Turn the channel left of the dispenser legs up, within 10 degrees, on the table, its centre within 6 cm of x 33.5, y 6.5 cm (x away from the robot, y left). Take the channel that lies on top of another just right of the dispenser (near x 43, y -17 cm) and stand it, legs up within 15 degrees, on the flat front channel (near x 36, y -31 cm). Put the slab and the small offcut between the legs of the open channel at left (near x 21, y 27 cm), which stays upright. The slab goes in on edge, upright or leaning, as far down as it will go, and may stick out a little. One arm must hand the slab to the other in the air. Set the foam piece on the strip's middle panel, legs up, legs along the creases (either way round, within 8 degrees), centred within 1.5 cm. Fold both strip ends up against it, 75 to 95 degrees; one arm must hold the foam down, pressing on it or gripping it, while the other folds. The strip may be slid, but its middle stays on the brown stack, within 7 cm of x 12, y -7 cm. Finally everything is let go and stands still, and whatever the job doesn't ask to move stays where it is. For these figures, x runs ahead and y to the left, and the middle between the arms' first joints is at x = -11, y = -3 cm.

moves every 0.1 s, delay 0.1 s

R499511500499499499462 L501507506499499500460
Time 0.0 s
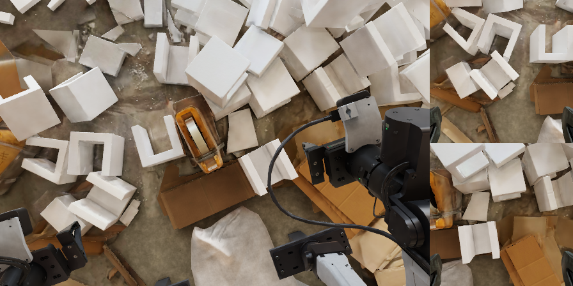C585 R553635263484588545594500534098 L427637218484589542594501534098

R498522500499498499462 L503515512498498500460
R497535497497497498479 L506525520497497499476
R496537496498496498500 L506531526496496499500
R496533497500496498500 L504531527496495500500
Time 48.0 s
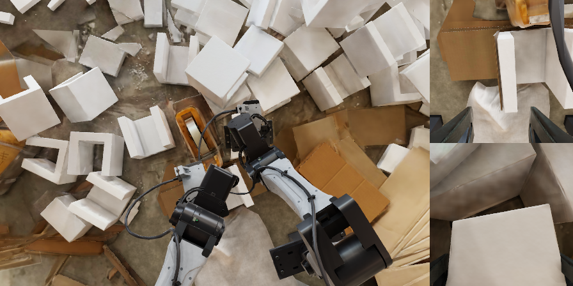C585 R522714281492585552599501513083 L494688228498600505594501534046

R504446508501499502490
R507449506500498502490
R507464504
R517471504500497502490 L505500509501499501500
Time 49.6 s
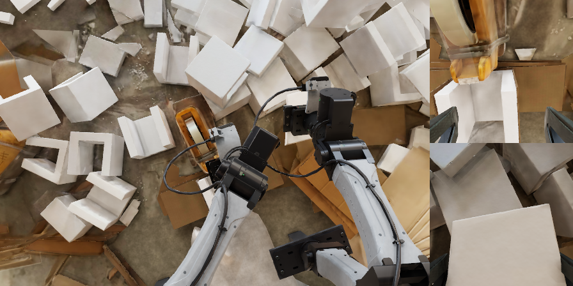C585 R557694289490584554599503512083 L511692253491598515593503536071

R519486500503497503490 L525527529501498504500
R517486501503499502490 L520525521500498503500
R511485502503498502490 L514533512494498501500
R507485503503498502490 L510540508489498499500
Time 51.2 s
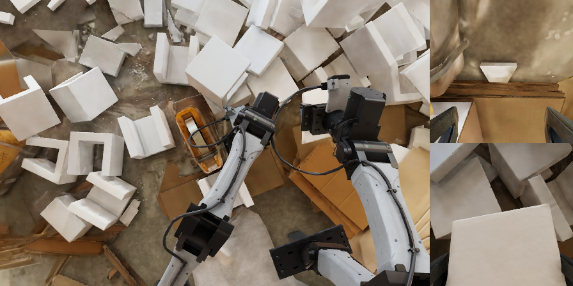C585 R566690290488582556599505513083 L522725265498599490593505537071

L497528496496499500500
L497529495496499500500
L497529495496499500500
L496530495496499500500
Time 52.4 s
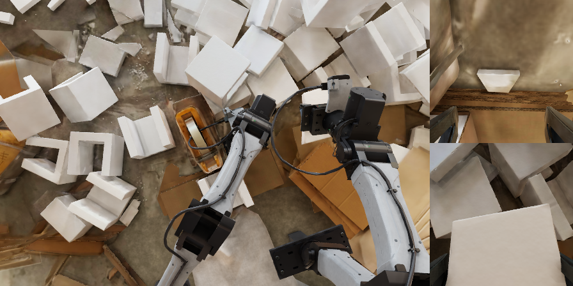C585 R566690290488582556599506512083 L521733264498599488592506537071

L500504499
L502498501
L502496502
L502496502
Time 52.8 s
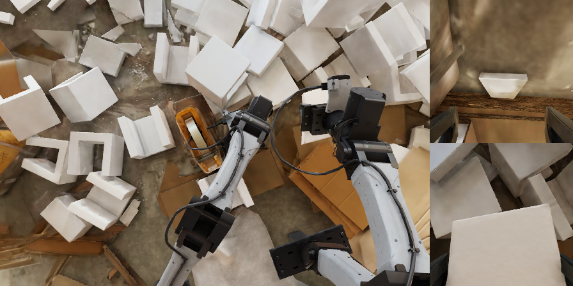C585 R566690290488582556599506512083 L520735263498599486592507538071

L502496502
L501496502
L501496502
L501496502
L501496502
L501496502
L501497501
L500498500
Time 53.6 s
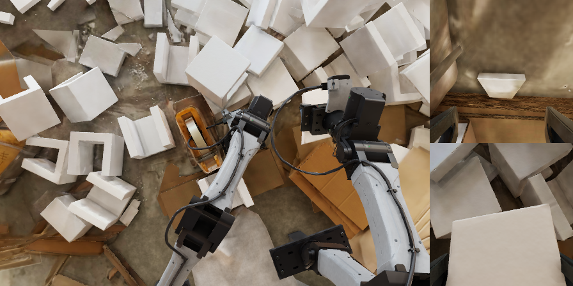C585 R566690290488582556599506512083 L521735264499599487592506538071

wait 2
L500507499501500500500
L501516499502499499500
L500521498502499499500
L502518501504498498500
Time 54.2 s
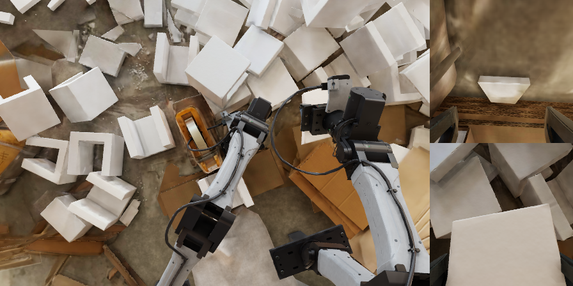C585 R566690290488582556599506512083 L520740261498599485592508538071

L504508506505499498500
L505505507505499498500
L506502508504499498500
L504503505503499499500
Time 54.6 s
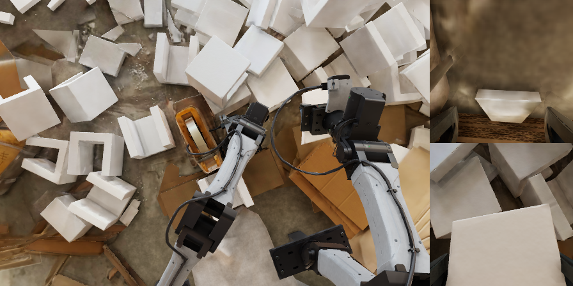C585 R566690290488582556599506512083 L520744262499599487592505538071

L502506502
L502509500
L501510499
L500512497
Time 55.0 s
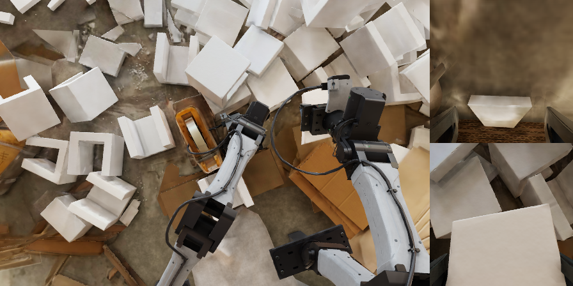C585 R566690290488582556599506512083 L521744264500599490592503538071

L499515495
L499515494
L498514494
L498513494498499501500
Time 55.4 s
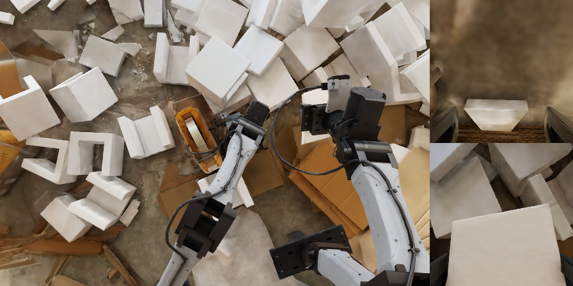C585 R566690290488582556599506512083 L521745264501600491592503538071

L498513493497499501500
L498513492497499502500
L498513492497499502500
L498512493497499501500
L498509495
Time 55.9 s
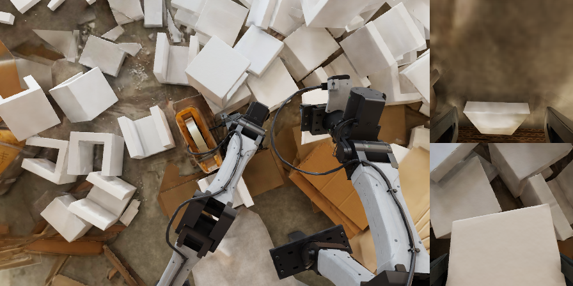C585 R566690290488582556599506512083 L520747263500599489592504538071

L499504497
L500501498
L500501498
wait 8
L499501499500500501460
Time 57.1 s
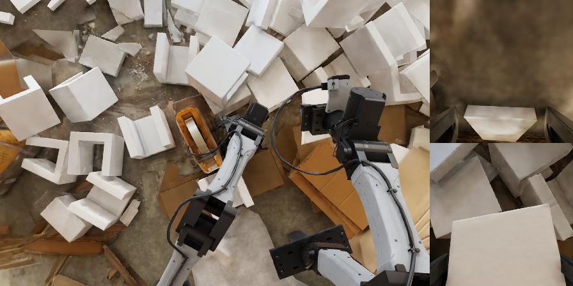C585 R566690290488582556599506512083 L520748263500599489592504539071

L499501499500500501460
L498501498500500502460
L497501498500500502460
L496500499500500502460
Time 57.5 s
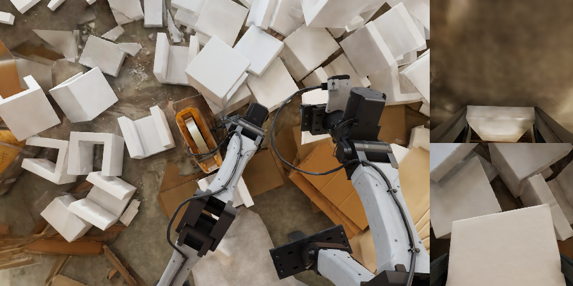C585 R566690290488582556599506512083 L521748263501599489592503539051

L496500499500500502460
L496491500
L497481500499500502490
L497470501
L497459503
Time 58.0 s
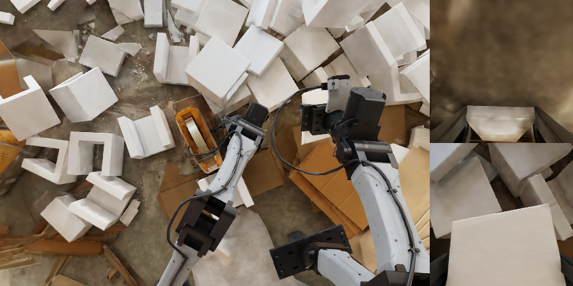C585 R566690290488582556599506512083 L520747262500599488592505539051

L500445505
L501434507
L503434507
L504429509506500499490
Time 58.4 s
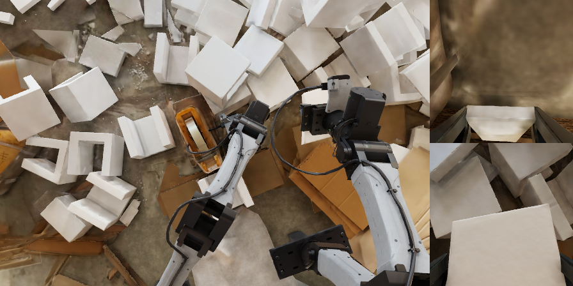C585 R566690290488582556599506512083 L519740262497599485592509539051

L504426511510500500490
L503429512512500501490
L502429511517501503490
L502431508520502505490
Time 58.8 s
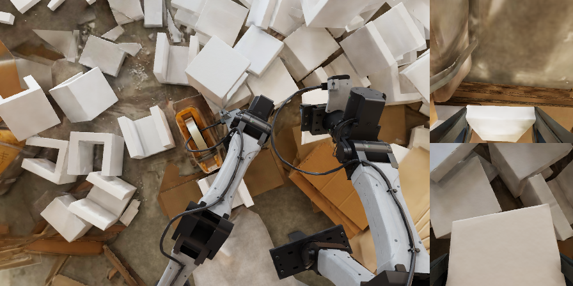C585 R566690290488582556599506512083 L519725263495599491591508540051

L503438507521502505490
R491499497499499504490 L502436511523504503490
R482498493498499507490 L498436510524506501490
R476498491497499509490 L494437507523507501490
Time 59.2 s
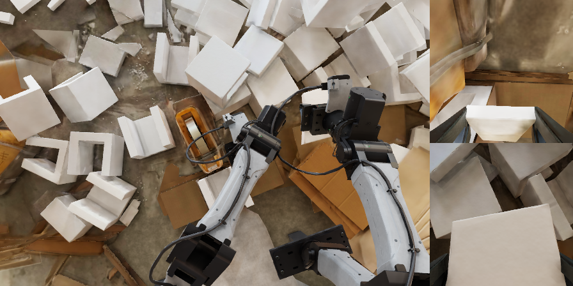C585 R565690290488582556599506512083 L517713258487599502592511537051

R467496486496498512490 L489441503520511499490
R461495482495497513490 L485446500517515497490
R457495479494497514490 L481453494514518496490
R468499481494498512490 L489461501512515496490
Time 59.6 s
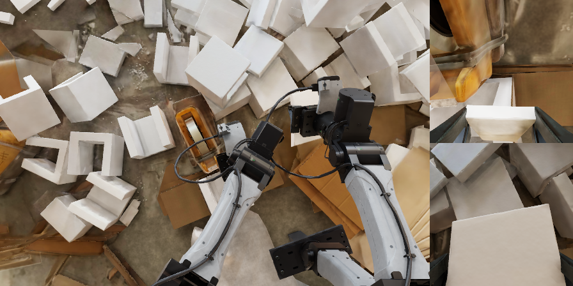C585 R554687288478581554598516516083 L511702251487598512595509528051

R468500480493498512490 L486462503512515495490
R466500479492498513490 L482463500511517495490
R457498476492497514490 L476462491509519495490
R467498480494497511490 L485463499509515495490
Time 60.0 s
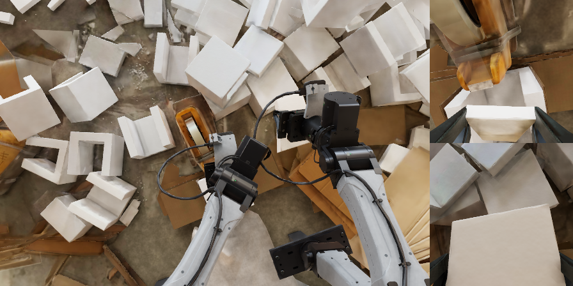C585 R544686284468581550595526518083 L502698245489598515598509516051

R469498481493498511490 L487463500510516494490
R467498481493498512490 L485467496509518494490
R459497478493497514490 L476468488508520494490
R468497481494497511490 L484467496508516494490
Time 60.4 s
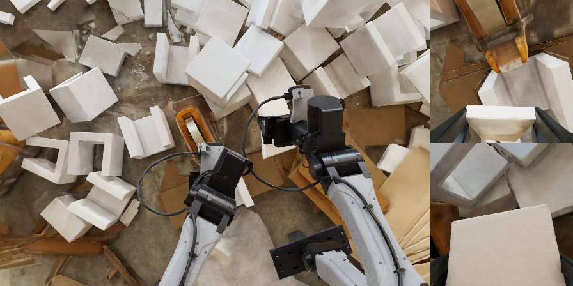C585 R533685279459579545591536519083 L495693239493598517600506503051

R469495483494498512490 L483469498509518494490
R467494484495498512490 L480475497508520495490
R459493481495497514490 L470478490507521495490
R469494485496498511490 L480477498509517495490
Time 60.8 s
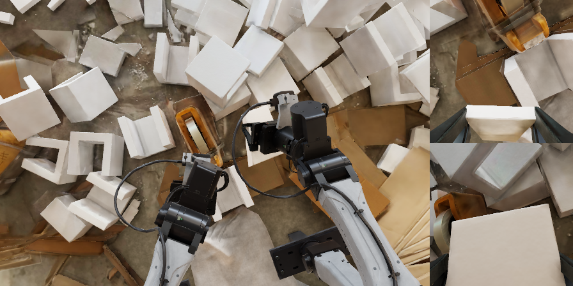C585 R523684274450577540587545520083 L485690233498598518599503490051

R469493486496498512490 L481479502510518495490
R466492486496498512490 L478484503510520496490
R458492482495496514490 L469487501509520496490
R456491481495496515490 L464488505510518496490
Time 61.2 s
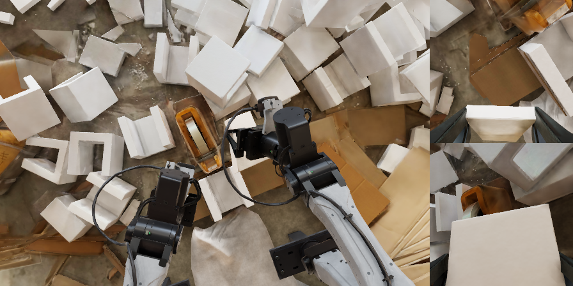C585 R513683270442573536581554521083 L474690229502598517598502479051

R458491483495497515490 L466489508511518496490
R458491484495497514490 L467492510512517497490
R469493488496498511490 L478490512512515497490
R470495489495498511490 L477490513512514498490
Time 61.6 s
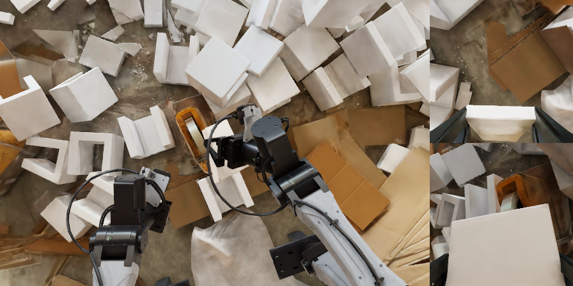C585 R500679265432566531573565523083 L461693226506598517596499471051

R470498488495497510490 L473490514513514498490
R465500485494496511490 L465493512512513498490
R472501487495496509490 L473492512511512499490
R477502490496497507490 L474494513510513499490
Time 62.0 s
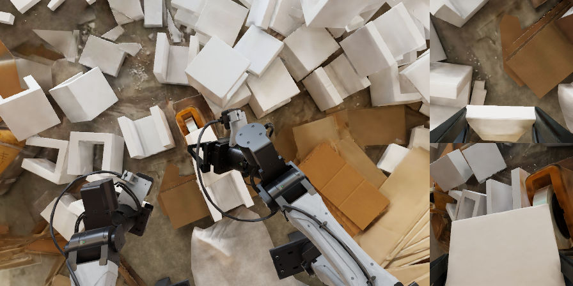C585 R491678261425561527566572522083 L450694225509598519594498466051

R480501492497497506490 L471498512510513499490
R479502490497496506490 L462500511509512499490
R483503492498497504490 L470497512510511500490
R490504495498498503490 L471495514510512500490
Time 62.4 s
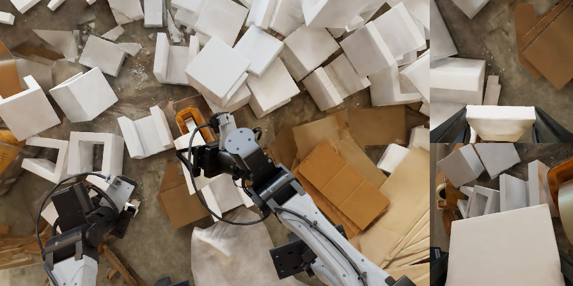C585 R485677259422557524562575523083 L440699223512598518592496461051

R495504497 L467494516512512501490
R498505498 L457495516511510501490
R498506497 L464493517511509502490
R499507497 L468497520512509502490
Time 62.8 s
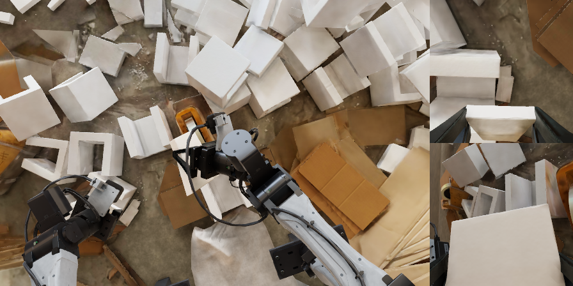C585 R484676259421556525561576523083 L430703221514597518590495457051

R499507497 L472501520512508502490
R499507497 L471504519511507501490
R499504498 L472502519511506502490
L479494522511505503490
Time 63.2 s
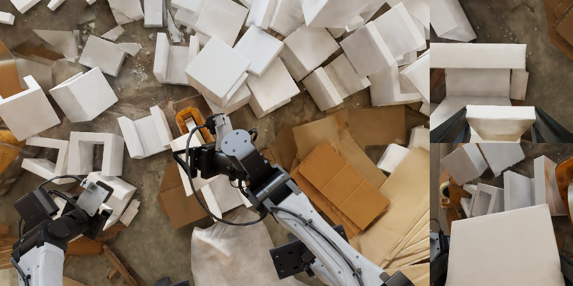C585 R484678258421557523561576522083 L424708221516597518588494454051

L485493522511504503490
L489494522510504503490
L490497520510503502490
L491498518509502501490
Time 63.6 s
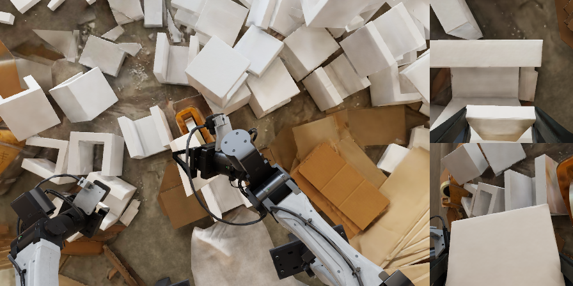C585 R484678258420556523560576523083 L422711222515597519588496452051

L492498517509502501490
L493499515508502501490
L494500514507502501490
L494499514507502500490
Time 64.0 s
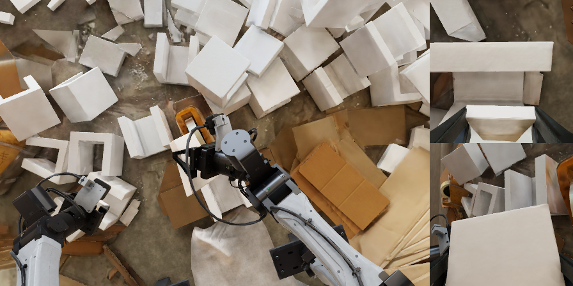C585 R484678258420556523560576523083 L421713223515597520588496452051

L494496514507502501490
L494493513508502501490
L494491513508502501490
L495491513508502501490
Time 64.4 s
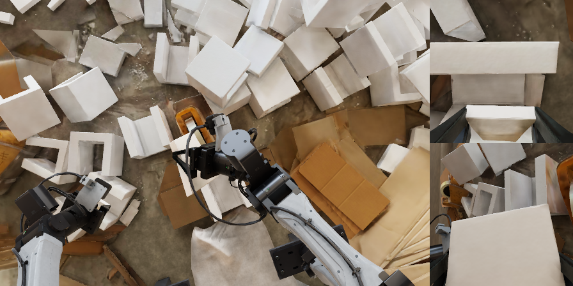C585 R484678258420556523560576523083 L421715223515597520588496452051

L494490514508502501490
L494490513508502501490
L495490512507501501490
L495491510505501501490
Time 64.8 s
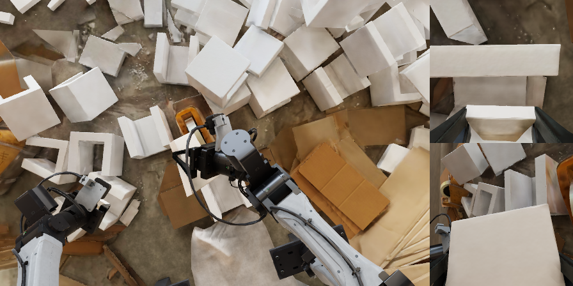C585 R484678258420556523560576523083 L421714224515596523587497452051

L496492509504501501490
L496493507503500501490
L498495504
L499497501
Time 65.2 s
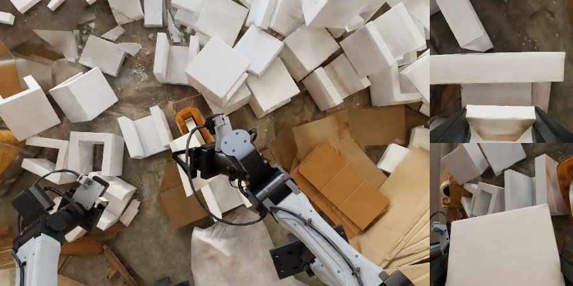C585 R484678258420556523560576523083 L420713226515595526587499451051

L499497500
L499497500
L499498500
hold
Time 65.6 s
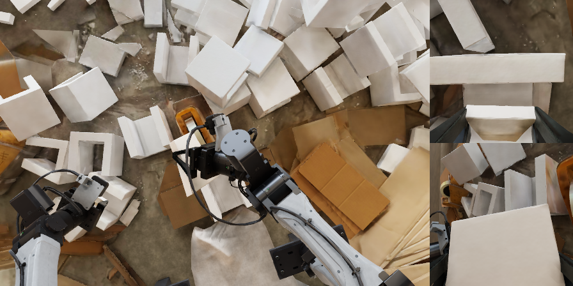C585 R484678258420556523560576523083 L420712226515595526587500451051

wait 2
L500509501
L499517503500499501490
L500528504
L503539502
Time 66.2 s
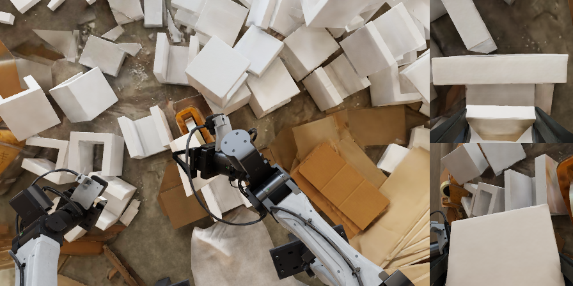C585 R484678258420556523560576523083 L419713228513595529587503451051

L507547498497500499490
L508548497497500498490
L506541499
L506536500
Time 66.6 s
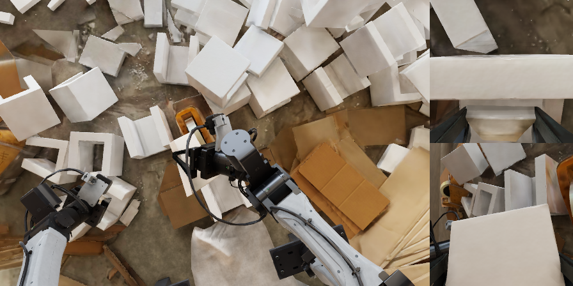C585 R484678258420556523560576523083 L419724227514595527587501452051

L507531499
L509530498
L509524496497500499490
L509519495497500498490
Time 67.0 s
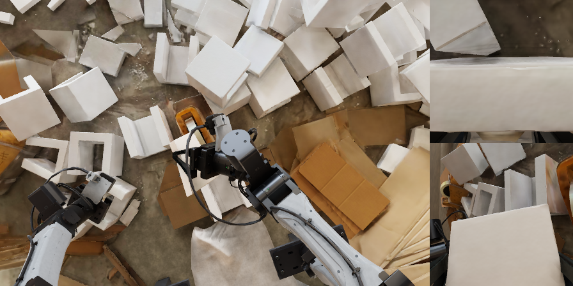C585 R484678258420556523560576523083 L419730228513595528587502451051

L509515495496500498514
L509514494496500498514
L509514493496500498513
L509514493496500498500
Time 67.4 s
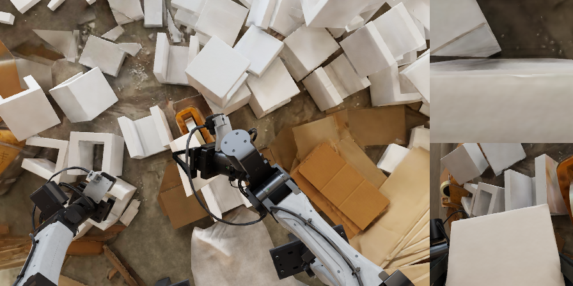C585 R484678258420556523560576523083 L419730229513595529587503452063

L508512493496500498500
L505508494497500499500
L502490494
L501473493498500499500
